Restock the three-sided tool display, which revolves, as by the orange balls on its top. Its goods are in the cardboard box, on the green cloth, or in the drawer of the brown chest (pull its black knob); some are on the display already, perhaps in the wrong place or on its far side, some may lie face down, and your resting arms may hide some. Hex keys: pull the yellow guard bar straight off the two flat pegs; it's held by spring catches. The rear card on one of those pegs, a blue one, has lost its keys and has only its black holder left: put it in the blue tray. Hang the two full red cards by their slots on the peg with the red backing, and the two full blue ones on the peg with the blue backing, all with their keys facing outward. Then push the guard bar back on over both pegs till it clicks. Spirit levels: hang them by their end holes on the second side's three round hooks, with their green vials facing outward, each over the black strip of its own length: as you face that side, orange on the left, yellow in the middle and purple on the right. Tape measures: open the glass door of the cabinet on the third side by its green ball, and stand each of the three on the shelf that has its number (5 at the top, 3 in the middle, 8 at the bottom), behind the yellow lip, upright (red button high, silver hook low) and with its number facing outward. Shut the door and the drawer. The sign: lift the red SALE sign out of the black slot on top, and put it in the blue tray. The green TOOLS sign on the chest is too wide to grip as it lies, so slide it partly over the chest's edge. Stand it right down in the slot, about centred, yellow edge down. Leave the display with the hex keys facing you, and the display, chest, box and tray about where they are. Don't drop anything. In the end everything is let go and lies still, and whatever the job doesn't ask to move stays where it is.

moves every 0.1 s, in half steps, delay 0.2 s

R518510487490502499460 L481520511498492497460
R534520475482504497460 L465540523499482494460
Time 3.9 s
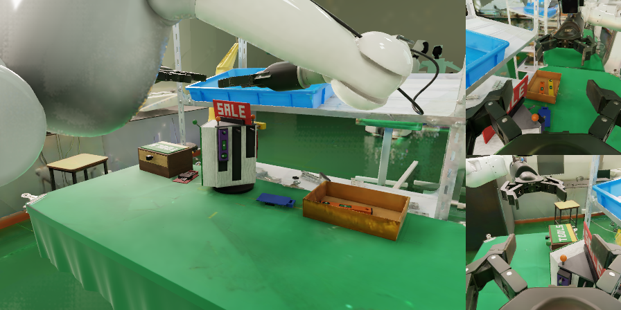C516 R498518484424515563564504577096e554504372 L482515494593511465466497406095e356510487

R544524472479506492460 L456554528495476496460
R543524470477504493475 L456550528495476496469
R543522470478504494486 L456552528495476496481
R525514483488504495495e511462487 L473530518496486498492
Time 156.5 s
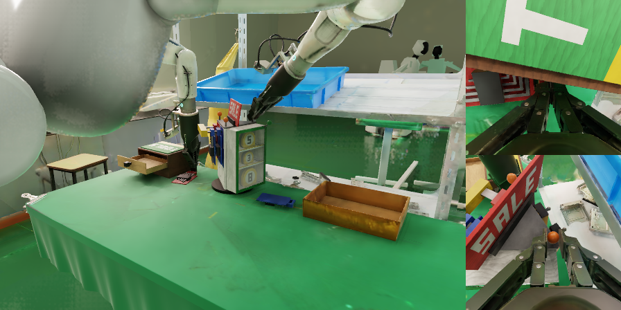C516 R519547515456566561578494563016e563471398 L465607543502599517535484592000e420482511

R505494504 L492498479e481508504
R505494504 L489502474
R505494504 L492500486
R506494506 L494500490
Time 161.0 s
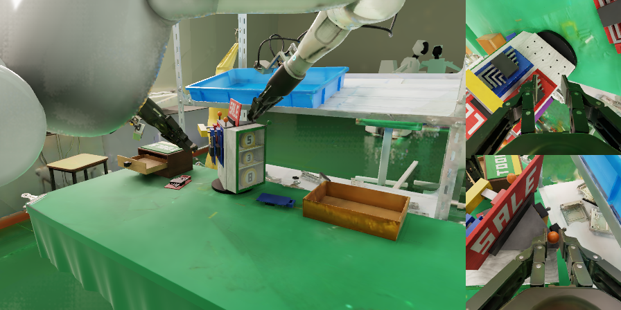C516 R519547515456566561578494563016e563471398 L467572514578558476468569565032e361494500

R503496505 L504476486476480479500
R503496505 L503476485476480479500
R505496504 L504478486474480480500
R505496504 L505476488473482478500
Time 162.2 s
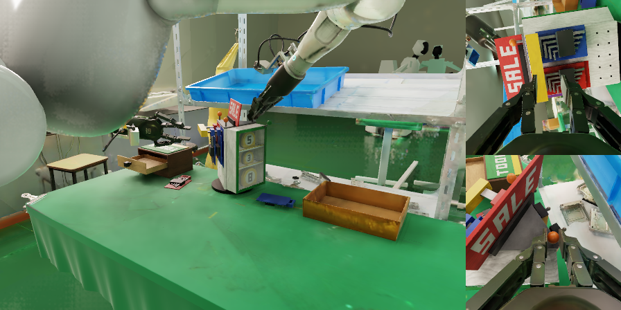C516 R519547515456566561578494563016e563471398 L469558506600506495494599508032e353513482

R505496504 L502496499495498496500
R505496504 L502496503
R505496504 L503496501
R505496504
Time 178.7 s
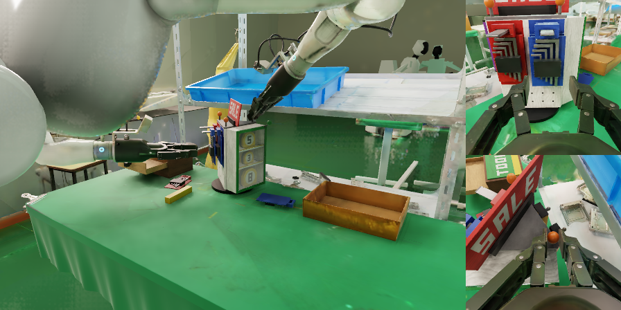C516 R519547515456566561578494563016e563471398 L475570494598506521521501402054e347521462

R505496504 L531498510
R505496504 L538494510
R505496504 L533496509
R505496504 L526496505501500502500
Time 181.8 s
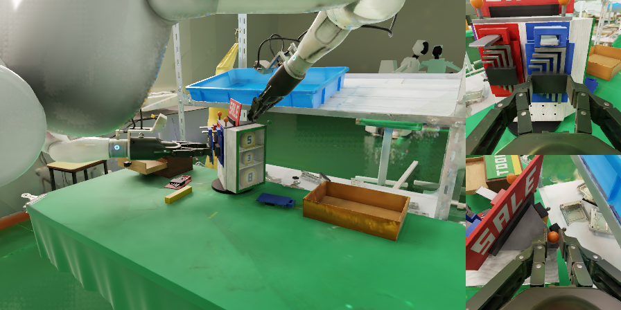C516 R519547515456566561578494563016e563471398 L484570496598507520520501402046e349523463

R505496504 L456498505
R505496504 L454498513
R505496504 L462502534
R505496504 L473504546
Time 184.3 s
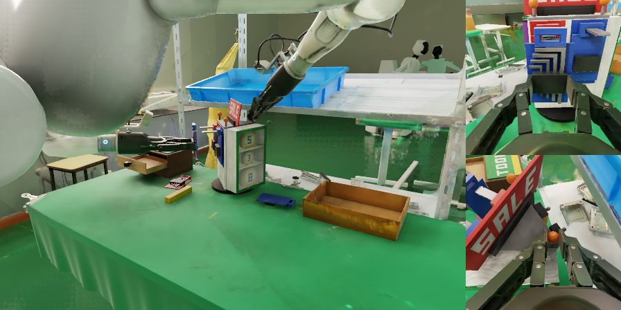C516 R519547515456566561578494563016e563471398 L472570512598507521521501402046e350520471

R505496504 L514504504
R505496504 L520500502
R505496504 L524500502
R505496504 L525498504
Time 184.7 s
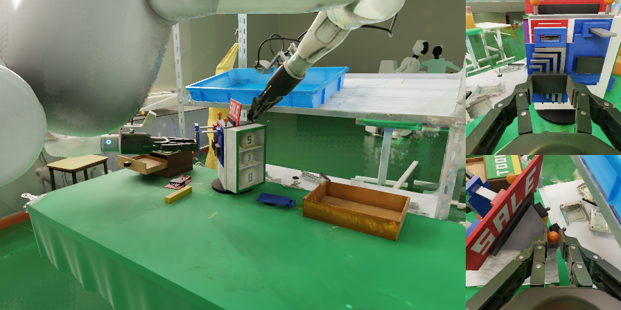C516 R519547515456566561578494563016e563471398 L474570513597508521521500402046e351520471

R505496504 L525500504
R505496504 L515500503
R505496504 L514498501
R505496504 L514500501
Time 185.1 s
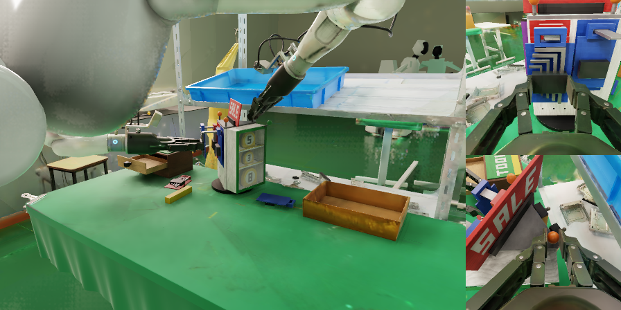C516 R519547515456566561578494563016e563471398 L478570514598508521521500402046e353521472

R505496504 L517498502
R505496504 L512500500
R505496504 L510500501
R505496504 L513502502
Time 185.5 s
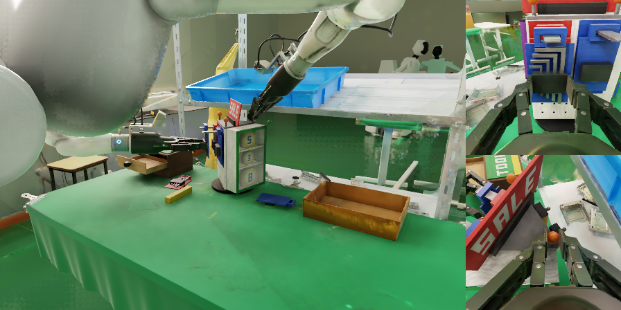C516 R519547515456566561578494563016e563471398 L481570515598507521521500402046e354522472

R505496504 L515502503
R505496504 L509500499
R505496504
R505496504
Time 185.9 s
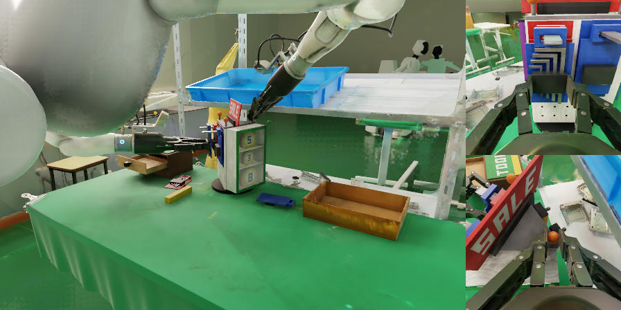C516 R519547515456566561578494563016e563471398 L484570515598508521521500402046e355523473

R505496504
R505496504
R505496504
R505496504
R505496504
R505496504 L498500501498498501514
R505496504 L498500501498498501510
R505496504 L499502503500500500506
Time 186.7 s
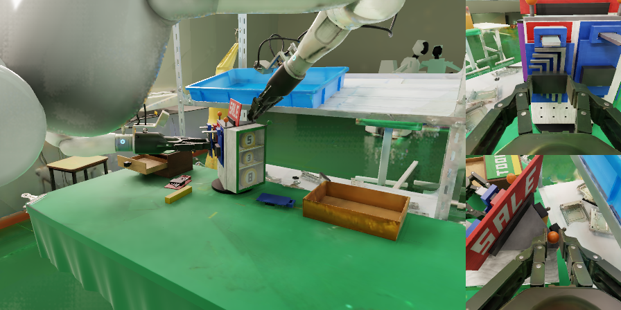C516 R519547515456566561578494563016e563471398 L484570515597508521521499402047e355523473

R505496504 L498504501
R505496504 L503498498
R505496504 L502498496
R505496504
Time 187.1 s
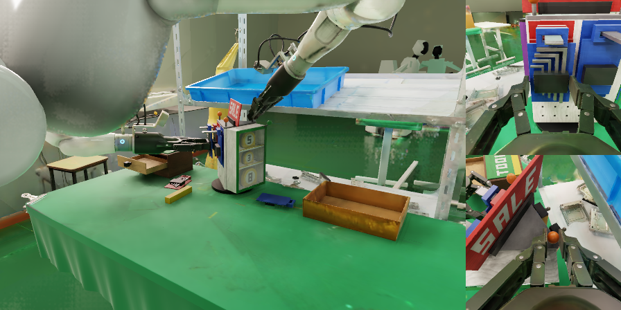C516 R519547515456566561578494563016e563471398 L483570515597508521521500402055e355523473

R505496504
R505496504
R505496504
R505496504
R505496504
R505496504
R505496504
R505496504 L482500497
R505496504 L464500493
R505496504 L446500490
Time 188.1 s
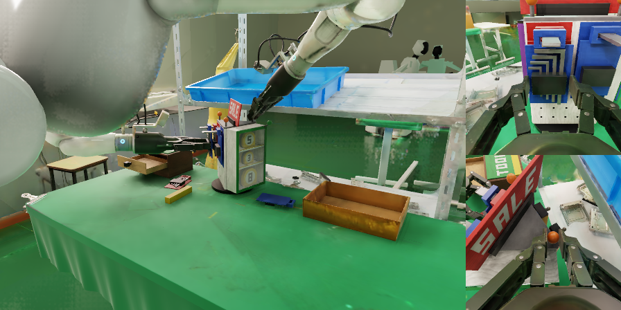C516 R519547515456566561578494563016e563471398 L482570514597508521521499402055e354522472

R505496504 L437498488
R505496504 L470498464
R505496504 L504496447
R505496504 L511498456
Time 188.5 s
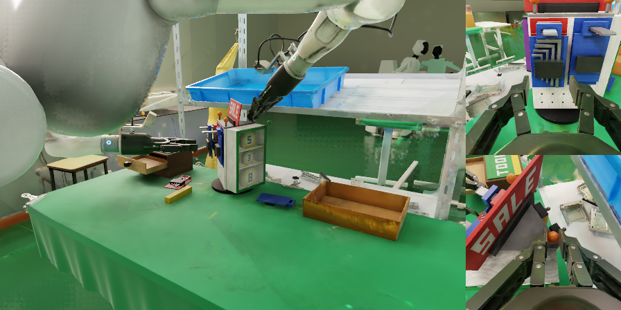C516 R519547515456566561578494563016e563471398 L473570511597508522522500402055e350520470

R505496504 L514500473
R505496504 L519498473502500499500
R505496504 L520498470
R505496504 L516498477
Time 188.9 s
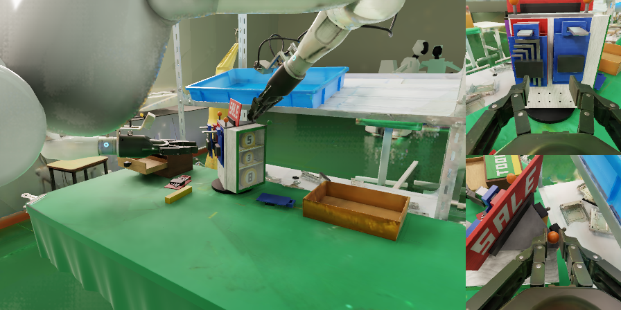C516 R519547515456566561578494563016e563471398 L476570503597508521521501402055e348520466

R505496504 L515496482
R505496504 L511498484
R505496504 L509498488
R505496504 L509498488
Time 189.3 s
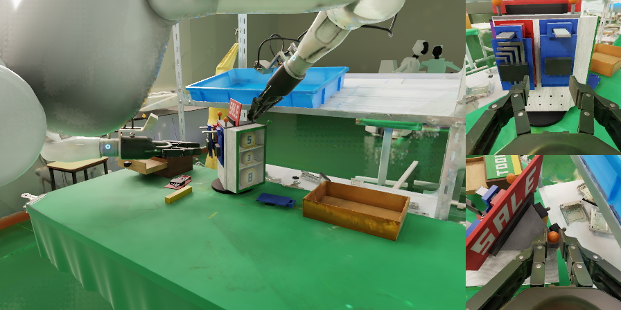C516 R519547515456566561578494563016e563471398 L478570499598508521521501402055e348521464

R505496504 L509498488
R505496504 L511498487
R505496504 L508498493
R505496504 L503496498
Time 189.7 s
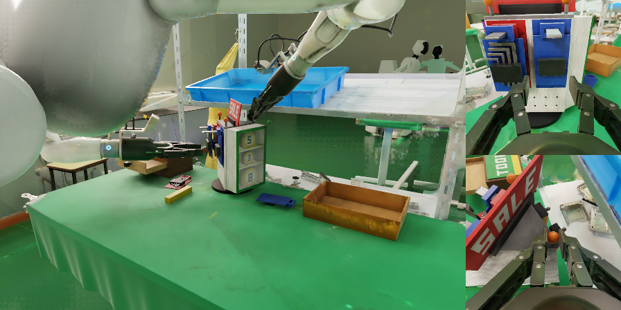C516 R519547515456566561578494563016e563471398 L480570496598508521521501402055e348522463

R505496504
R505496504
R505496504
R505496504
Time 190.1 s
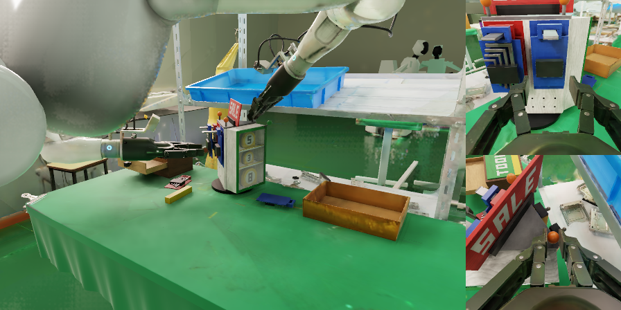C516 R519547515456566561578494563016e563471398 L480570496598507521521500402055e348522463

R505496504
R505496504
R505496504
R505496504 L515500503
R505496504 L532500507503498501500
R505496504 L539498507
R505496504 L534498506
R505496504 L526498505
R505496504 L518498503
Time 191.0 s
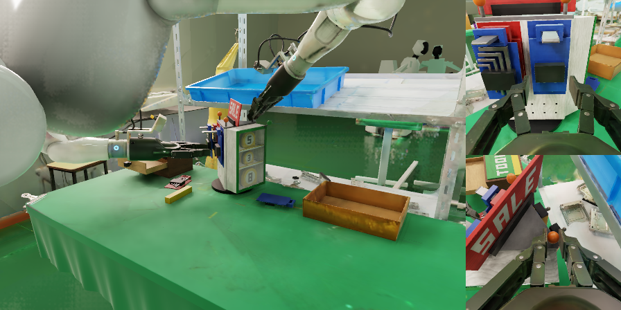C516 R519547515456566561578494563016e563471398 L486570497597508522522502402055e350524463

R505496504 L514498501
R505496504 L516498500
R505496504 L517498502
R505496504 L517498502
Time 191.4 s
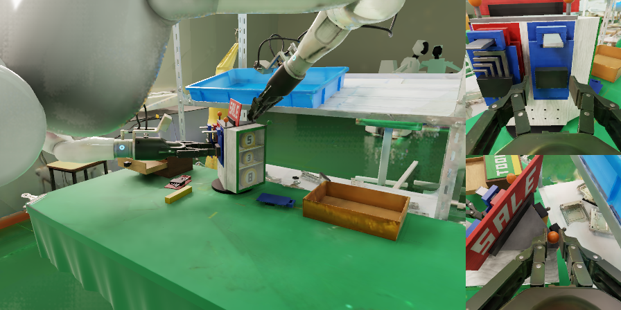C516 R519547515456566561578494563016e563471398 L489570498597508522522501402055e352526463

R505496504 L516498500
R505496504 L511498498499500498478
R505496504 L506500499500500500478
R505496504 L502500499500500500486
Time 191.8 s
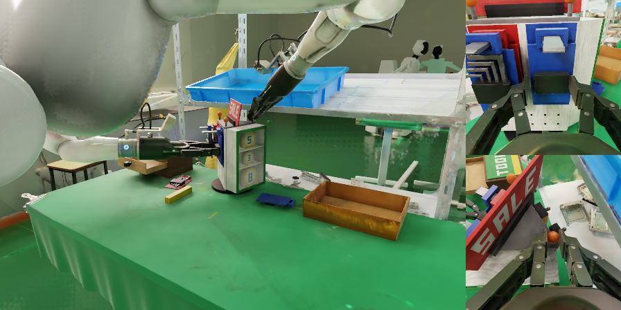C516 R519547515456566561578494563016e563471398 L492570499597507522522501402047e353527463

R505496504 L500500500500500500488
R505496504 L500500500500500500488
R505496504 L500500500500500500488
R505496504
R505496504
R505496504
R505496504
R505496504
R505496504
R505496504
R505496504
R505496504 L495498499
R505496504 L489496497
R505496504 L474496495
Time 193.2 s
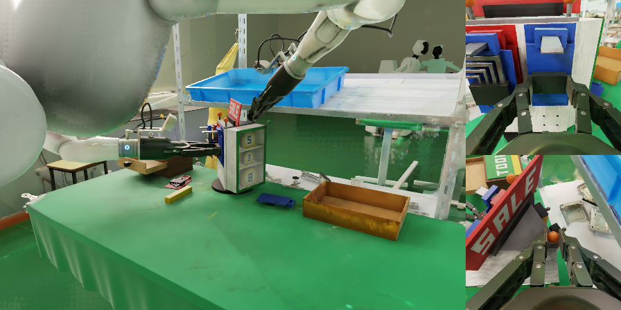C516 R519547515456566561578494563016e563471398 L492570498597508522522501402045e353527463

R505496504 L464496493
R505496504 L458500492
R505496504 L458500492
R505496504 L458500492
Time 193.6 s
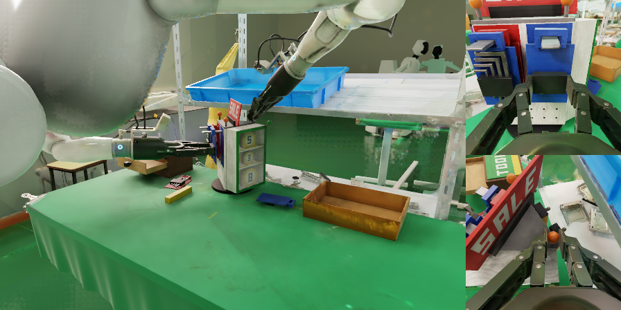C516 R519547515456566561578494563016e563471398 L485570497597508522522501402045e350524462

R505496504 L458498492
R505496504 L447498489501506502490
R505496504 L435496485503512505490
R505496504 L449498488503510505490
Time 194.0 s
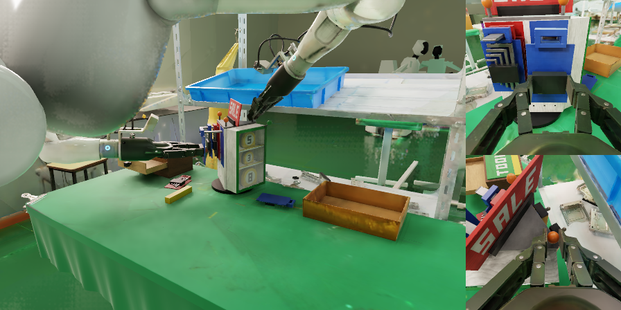C516 R519547515456566561578494563016e563471398 L476570495598508521521501402045e346520462

R505496504 L450494490502512508490
R505496504 L437490488504518511490
R505496504 L429486493508522514490
R505496504 L459490494505514509490
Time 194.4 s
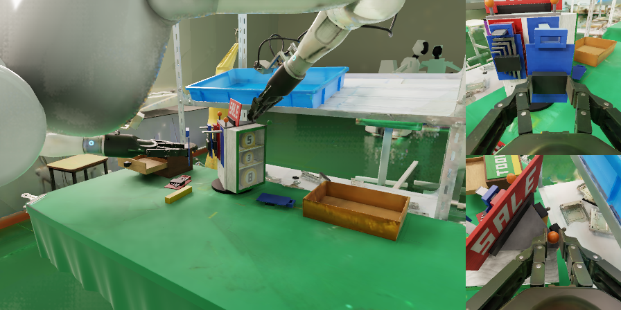C516 R519547515456566561578494563016e563471398 L464569493598513511511504401045e341511467

R505496504 L472468523507516508490
R505496504 L469442546509524511490
R505496504 L485428578515524514490
R505496504 L515432577514524515490
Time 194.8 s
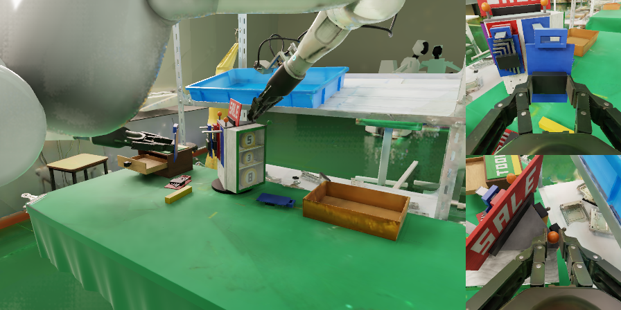C516 R519547515456566561578494563016e563471398 L456562497598521498497508400045e340500476

R505496504 L529430581517522518490
R505496504 L530432582518520519490
R505496504 L530432582520516523490
R505496504 L533434580521514525490
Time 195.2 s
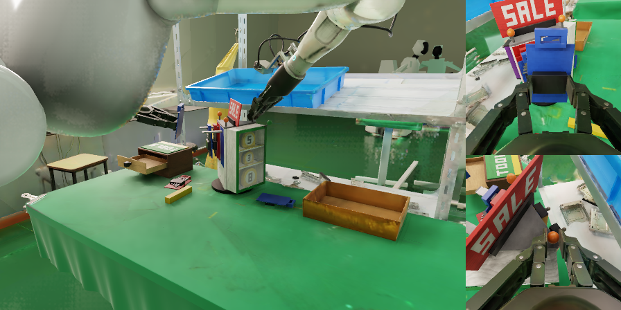C516 R519547515456566561578494563016e563471398 L460548514593534486481513403045e345490487

R505496504 L531432581522510526490
R505496504 L533432580522506526490
R505496504 L533432580525504527490
R505496504 L531434581526500529490
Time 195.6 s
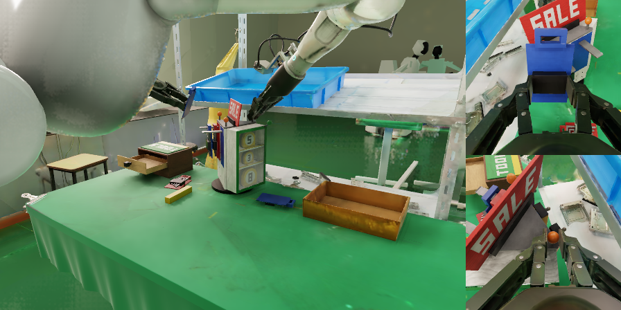C516 R519547515456566561578494563016e563471398 L466535531584553486472521406045e357481500

R505496504 L533434580528498528490
R505496504 L532436579530496527490
R505496504 L530438575529494525490
R505496504 L527438574529494525490
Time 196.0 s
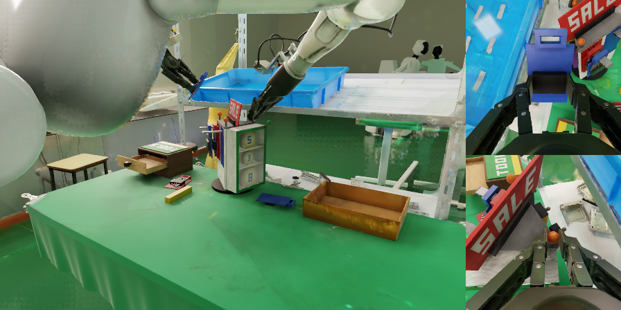C516 R519547515456566561578494563016e563471398 L472522548571570500468532410045e373465509

R505496504 L527440574530492524490
R505496504 L531440572529492522490
R505496504 L529452569527492519490
R505496504 L527464563526492517490e558444485
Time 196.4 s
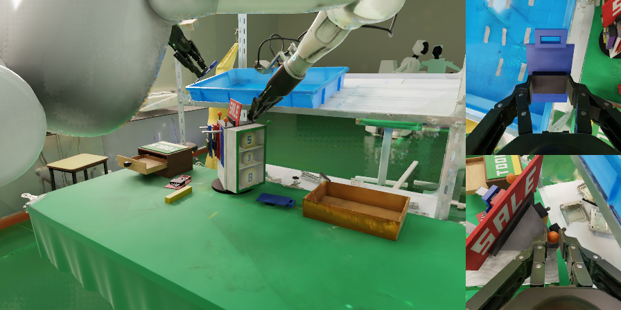C516 R519547515456566561578494563016e563471398 L478510564557580519467544416045e389449510

R505496504 L519474552520494514490e546456484
R505496504 L524492553519494512490
R505496504 L528512560521492516490
R505496504 L525518555519494517490
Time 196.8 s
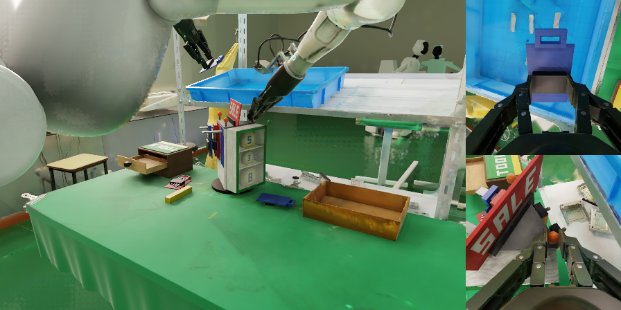C516 R519547515456566561578494563016e563471398 L482505576547581535467553422045e402441507

R505496504 L525532546515496517490
R505496504 L521548543514496520490
R505496504 L523556540514496520490
R505496504 L516532523509498511490
